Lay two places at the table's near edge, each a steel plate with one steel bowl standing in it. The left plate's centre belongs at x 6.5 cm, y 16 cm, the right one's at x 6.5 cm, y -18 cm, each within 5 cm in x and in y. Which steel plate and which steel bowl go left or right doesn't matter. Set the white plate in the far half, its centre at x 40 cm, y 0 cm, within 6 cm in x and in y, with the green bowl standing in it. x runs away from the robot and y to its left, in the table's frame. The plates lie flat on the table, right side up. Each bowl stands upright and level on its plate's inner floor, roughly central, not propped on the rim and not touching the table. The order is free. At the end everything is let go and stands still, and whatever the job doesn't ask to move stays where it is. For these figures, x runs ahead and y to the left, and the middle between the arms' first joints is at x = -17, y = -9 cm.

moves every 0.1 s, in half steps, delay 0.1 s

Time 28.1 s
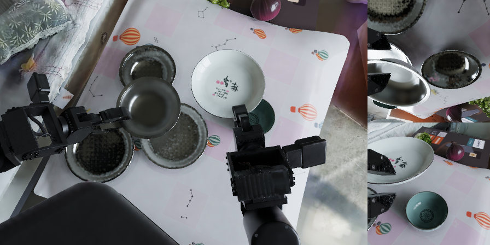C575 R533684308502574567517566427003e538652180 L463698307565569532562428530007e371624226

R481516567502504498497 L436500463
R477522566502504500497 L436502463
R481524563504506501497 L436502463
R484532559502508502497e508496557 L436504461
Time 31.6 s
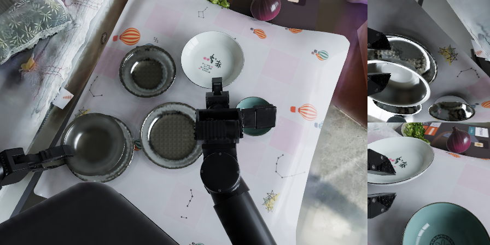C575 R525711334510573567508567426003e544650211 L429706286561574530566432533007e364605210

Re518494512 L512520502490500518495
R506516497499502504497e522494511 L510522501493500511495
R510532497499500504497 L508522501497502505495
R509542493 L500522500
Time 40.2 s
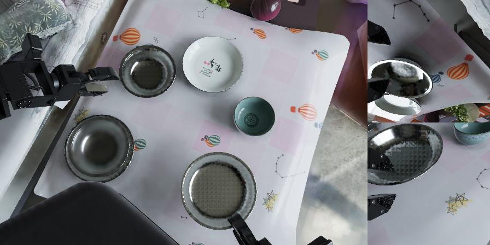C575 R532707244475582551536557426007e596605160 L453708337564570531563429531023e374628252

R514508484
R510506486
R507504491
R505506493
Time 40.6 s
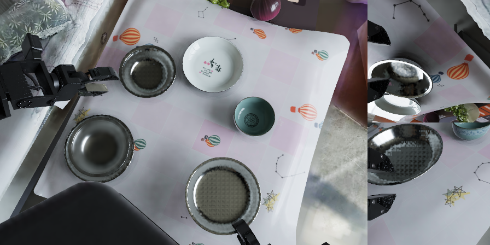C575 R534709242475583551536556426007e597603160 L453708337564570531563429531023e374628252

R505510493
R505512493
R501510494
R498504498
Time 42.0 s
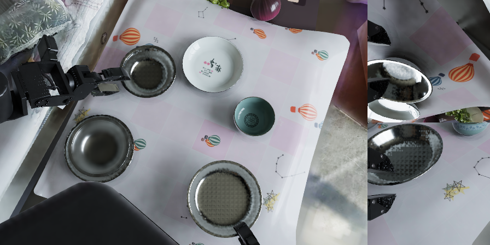C575 R535711240476583551536556426007e597603160 L459715340564570531563429531023e380633256

L513512506
L507506503502500500478
L502502502502500500478
L500500500500500500485
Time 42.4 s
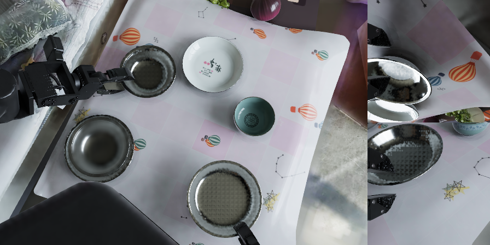C575 R535711240476583551536556426007e597603160 L461717341564570532563428531012e383634257

L500500500500500500494
L500500500500500500494
L500500500500500500494
R500514500498500498494
R498530500493500497494
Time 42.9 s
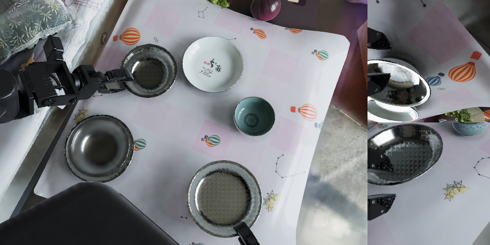C575 R535711240475583551536556426007e596604160 L461717341564570532563428531007e383634257

R502536502493500497494
R507530503
R506524501 L501480496500502500494
R504518499 L503462493
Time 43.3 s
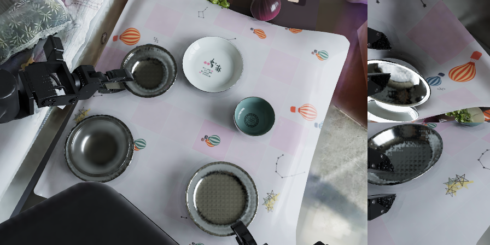C575 R535717240476584548537554424007e594608160 L462717341564570531563428531007e382634257

R504508499500500500514 L515456476500506500494
R506504499500500500512 L524462456500510500494
R506502499500500500510 L532472443500512500494
R508502499 L532478443500510500494
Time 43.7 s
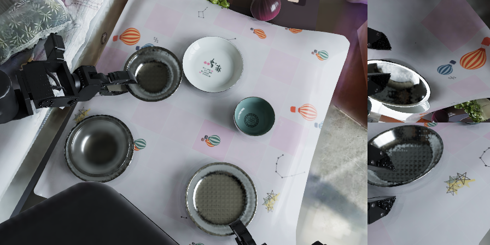C575 R534718240475584548537554424015e594609160 L466709335566570528564428527007e379632254

R513482490 L532482441500510500494
R518462481499500496500 L534484439500510500494
R515452508499498490500 L534486439500510500494
R513450535498496486500 L536488438500510500494
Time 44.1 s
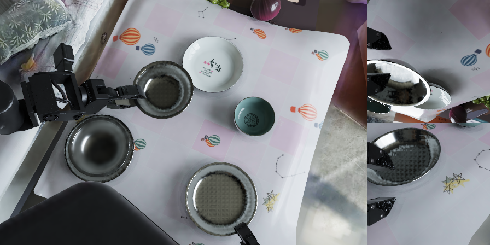C575 R537714238478585547538553424017e596605160 L473705323568570523566428522007e377632249

R519454562504496485507 L536490438498510500494
R526462567504496483507 L537490436498512500494
R524470569502496484506 L535492436500512500494e508512473
R524472571502498486500 L535494436500510500494e510512470
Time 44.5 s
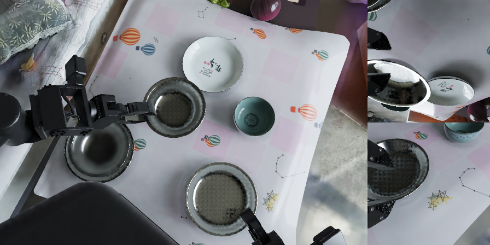C575 R540706248486588546546547425023e597606163 L480703311569570518568429517007e377632246

R527476573504498485500 L537494436500510500494
R529480573504496483500 L538492438500510500494
R528482571502496484500 L537494436498512500494
R529482573502498484500e484546527 L537496436498512500494
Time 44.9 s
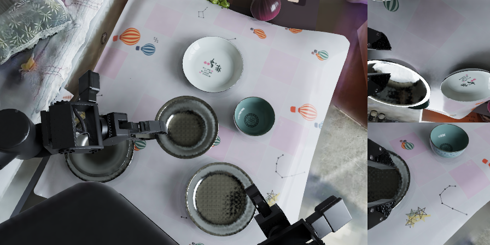C575 R545702262494588546553542427024e595613167 L488701298570570513569429512007e379635241

R531484574502498484500e480548531 L537496436500510498494
R531486572502498484500 L539496434500510498494
R533488572502498484500 L537498434500512500494
R531490572502496484500 L537498436500512500494
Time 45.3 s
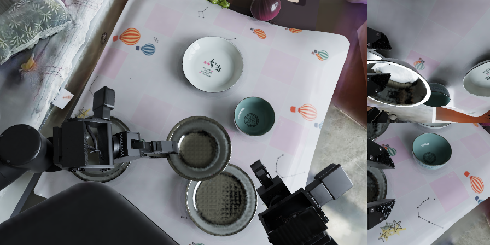C575 R550699275503588547560536428024e592622174 L495701286571570507570429506007e381636238

R530492570502496484500 L539498436498510500494
R528494569502496484500 L539498434498510500494
R527498565500498484500 L538500438500510498494
R525502559500498486500 L533502447500510498494
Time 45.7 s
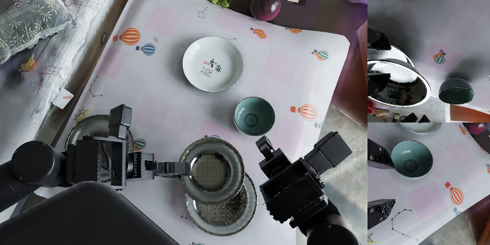C575 R555698289512587548566529430024e589627184 L502701273571570502570429502007e384639235

R518502542501498490500 L525502460500508500494
R515504532499498492500 L520502469500506500494e518510485
R512506529499498492500 L518502473
R512506527499500492500e487514520 L516506473500504500494
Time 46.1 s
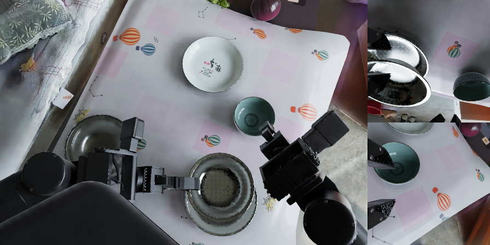C575 R558698298517586548569525432024e587630192 L507701266571570498570428498007e387641232

R511508521e488512516 L511508476
R511504519499500496500 L510504482500504500494
R510502513 L507502489
R505504509 L505506493
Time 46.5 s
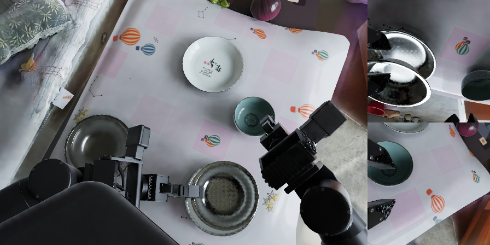C575 R560699302520585548570522432024e585632196 L509702262571570497570429496007e389642231

R505510507499500496500 L507508493500502500494
R505512509 L507508491
R501512508 L507506491500504500494
R503508504 L503504493
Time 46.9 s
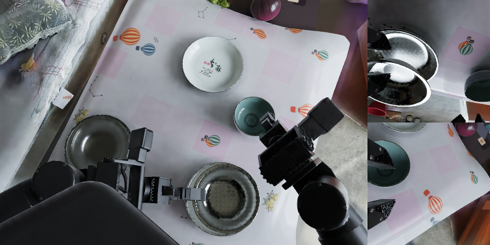C575 R561701304522585548570521432024e585633197 L510704260571570496570429496007e389642230

hold
hold
hold
R498518498500500498500 L504510501499500508494
R493536497 L508520503497498519494
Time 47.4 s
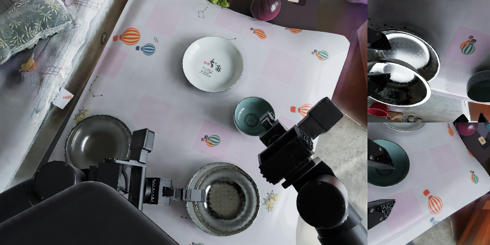C575 R561701304522585548570520432024e584633198 L510705260570571495571430495007e391643231

R489548495 L512520502497498521494
R491550495 L512518502497500519494
R494542499 L507522503498500512494
R496536499 L505522503499500506494
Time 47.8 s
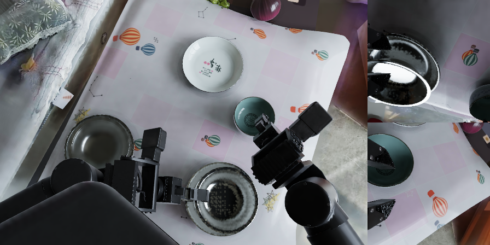C575 R559709305522585548571520432024e581635198 L512710260559580494580440497007e397646232

R498528500 L500522500
R498522498 L500516500
R498512498500500500476 L500508500500498500514
R500506498500500500476 L500502500500498502509
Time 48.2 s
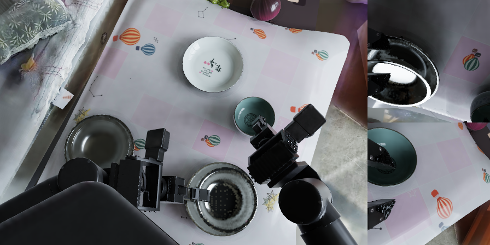C575 R559714305522585548571520432021e579637199 L512713260558581493582442497008e399647233

R500504498500500500483 L500500500500500500507
hold
L480490501
R499502496 L462480503
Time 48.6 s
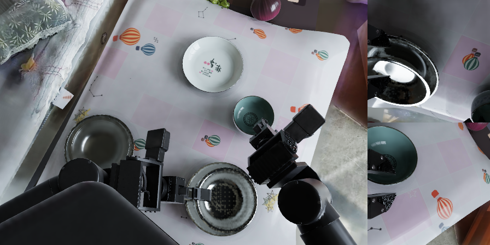C575 R559714305522584549571520432004e579637199 L512713260558581494581442497015e398647232

R500488498 L457462508500500502540
R498474500 L461446512500500502540
R499466506 L469444512502500500540
R490452530 L458452518500500500540
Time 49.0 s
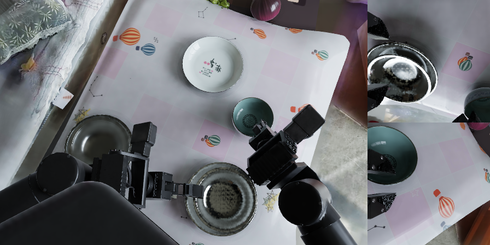C575 R558713304522585547571519432004e580637199 L505704262558581494581442497047e391643233

R480444547 L445454522500500502531
R468446561 L439454529502498502520e454468505
R470458561e470512547 L443456524500500500509
R483476539e476510530 L460474516
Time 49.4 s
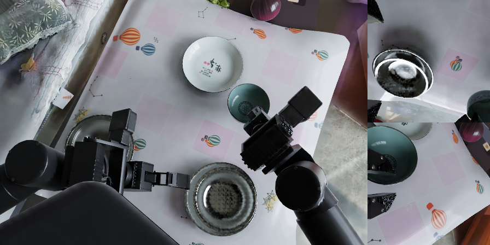C575 R553704312522585548571519432004e578637206 L495694266558581493581442497082e384638234

R484478541 L481492509
R479478551 L496500499
R465474566
R467480563
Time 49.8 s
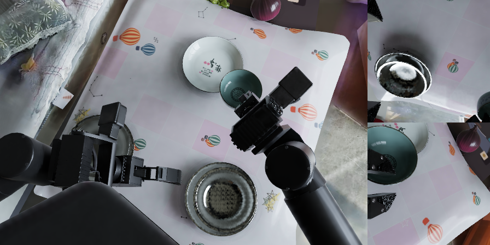C575 R547701321522585548571520432004e572639214 L492691268558581494581442497083e380636235

R469484563
R469486563
R468490559
R471494553
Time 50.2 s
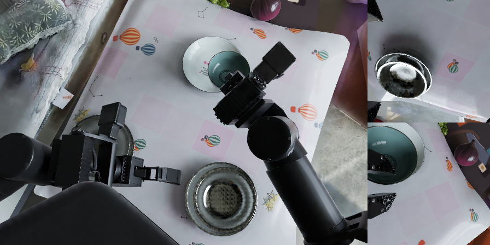C575 R540699333522585548571520432004e564638225 L492692268558581493581442497083e380636235

R481496539
R488500532
R490502530
R488500528
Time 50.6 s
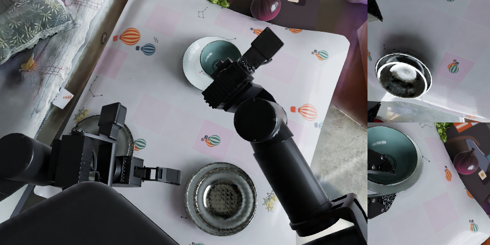C575 R535700340522585548571520432004e559636232 L492692267558581493581442497083e380636235

R491498523e498480527
R493498519e501480524
R498496514
R499502510
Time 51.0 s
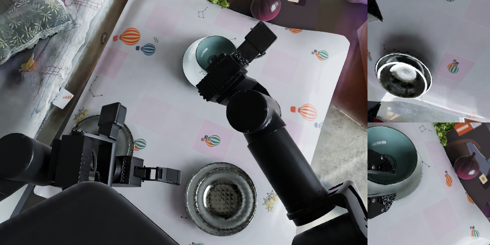C575 R533701343522585548571520432004e557634237 L491692268558581493581442497083e380636235

R495504511
R498506512
R498502512e502486514
R499498508e506488511
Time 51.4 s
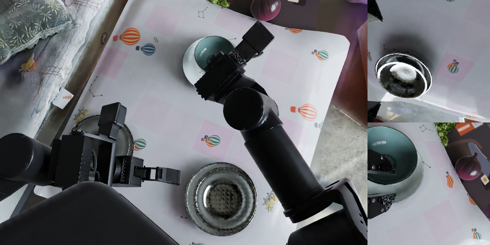C575 R532703345522585548571520432004e556633238 L491692268558581493581442497083e380636235

R505494505
R505494503
R505494505
R503494506
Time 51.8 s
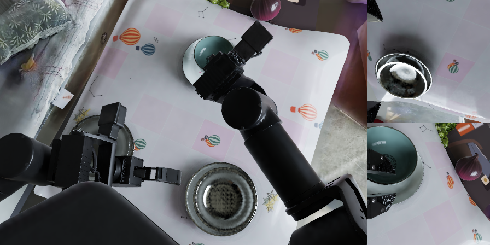C575 R532703345522585548571520432004e556632239 L491692268558581493581442497083e380636235

R503496504
hold
hold
R500518502498500500497
R501538504
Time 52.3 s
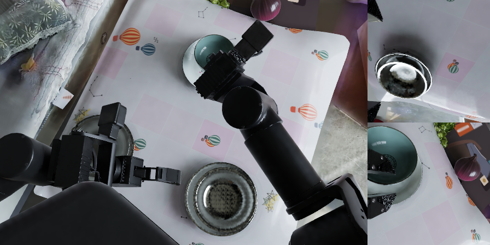C575 R532703346522585548571520432004e556632239 L491692268558581493581442497083e380636235

R498546500496500499497
R499542496
R499530496
R499522496
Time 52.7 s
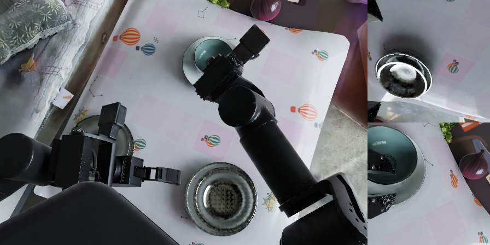C575 R533710346523585547571519432004e553632241 L491692268558581493581442497083e380636235

R495514497498500500515e501492508
R495506497498500500515e505490509
R502500502500498498512
R504502497500500500505
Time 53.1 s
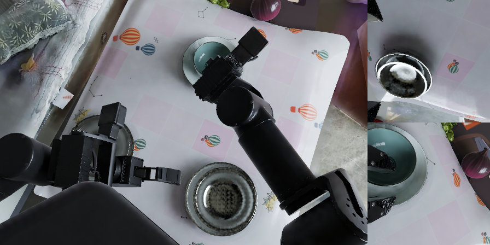C575 R532712346522586547571519432014e553631242 L491692268558581493581442497083e380636235

R503482493
R505462491
R514434484500498500540
R525414474500498500540
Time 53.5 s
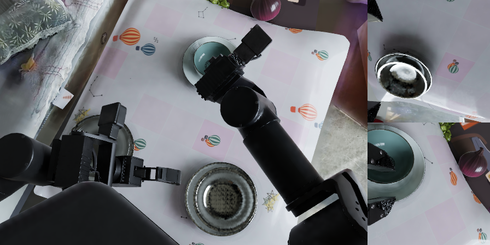C575 R534707344523586546570518431021e557630240 L491692268558581493581442497083e380636235

R541410460502500502540
R546416451502498502540
R527456466500498500528
R501486490500498502518
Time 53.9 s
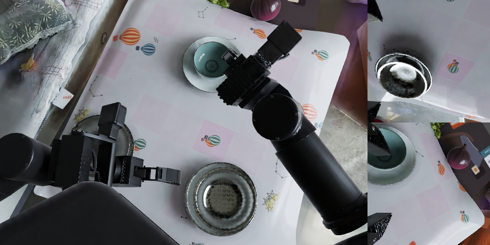C575 R543691337523586546570518431070e570629233 L491692268558581493581442497083e380636235

R492502497500498502508
R498502498
hold
hold
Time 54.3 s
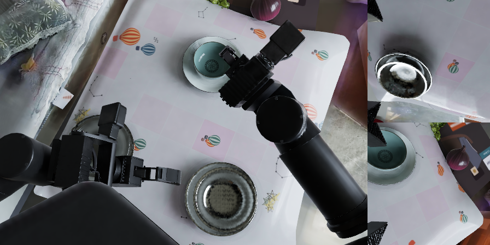C575 R542690336522586547571519432083e572629232 L491692268558581493581442497083e380636235

hold
hold
hold
hold
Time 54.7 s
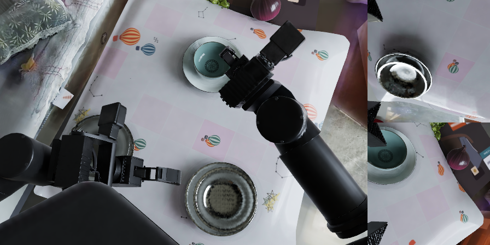C575 R542690336522586546571519432083e572629232 L491692268558581493581442497083e380636235

hold
hold
hold
hold
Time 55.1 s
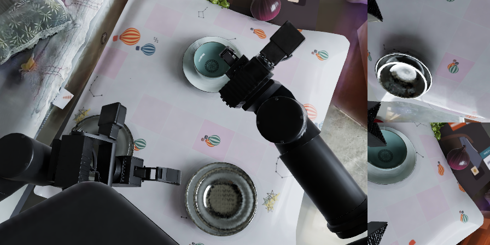C575 R542690336522586546571519432083e572629232 L491692268558581493581442497083e380636235

hold
hold
hold
hold
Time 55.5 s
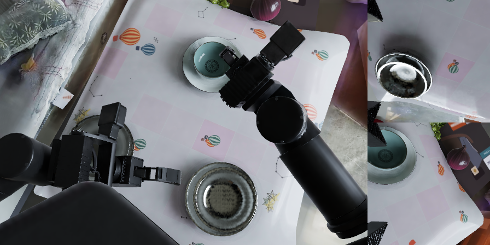C575 R542690336522586546571519432083e572629232 L491692268558581493581442497083e380636235

done
